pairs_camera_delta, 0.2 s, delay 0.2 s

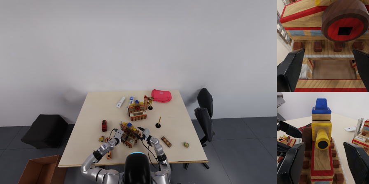R -13 313 876, -84 -39 39, 55 -61 57, 51. L -116 352 912, 47 -17 87, 84 40 -37, 66. Camera 1004, 1 -70 -72

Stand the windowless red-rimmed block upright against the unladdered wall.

R: position x=+15 y=+6 z=-8 rotation rx=-0.1 ry=-0.6 rz=-0.1 grip=+1 | L: position x=-5 y=+1 z=-11 rotation rx=+0.1 ry=+0.1 rz=-0.2 grip=+1
